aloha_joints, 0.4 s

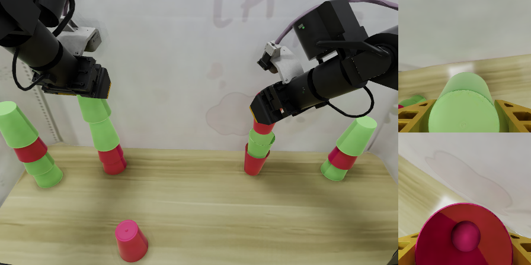R joints 32 78 70 -44 1 1, 311 -120 220, 54 32 -78, 51 -86 0, 59. L joints -11 81 84 -63 1 0, 335 247 248, 50 -10 -86, -19 -98 0, 47. Camera -84 56 544, 70 -6 -71, -6 -100 2
[-0.187, 1.411, 1.466, -1.098, 0.010, 0.006, 0.50, 0.552, 1.359, 1.224, -0.765, 0.014, 0.011, 0.62]

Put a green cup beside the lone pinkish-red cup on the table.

[-0.184, 1.451, 1.550, -1.164, 0.012, 0.009, 0.39, 0.552, 1.359, 1.224, -0.765, 0.014, 0.011, 0.50]
